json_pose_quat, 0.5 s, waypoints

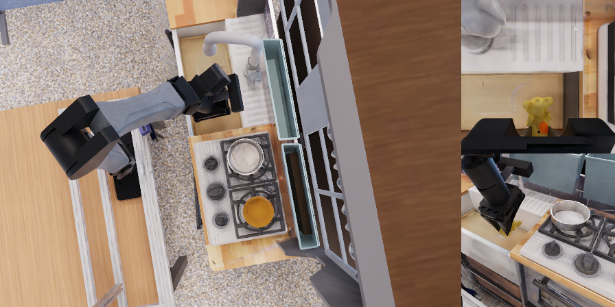R 249 111 -19, 33 -3 -94, 0 -100 3, 22. Camera 291 -72 962, 1 5 -100, 98 -17 0
{"arm": {"position": [0.249, 0.111, -0.019], "rotation": [0.013, 0.986, 0.000, 0.169], "gripper": 0.022}}

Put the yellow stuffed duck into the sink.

{"arm": {"position": [0.259, 0.116, -0.060], "rotation": [0.006, 0.983, -0.004, 0.185], "gripper": 0.000}}
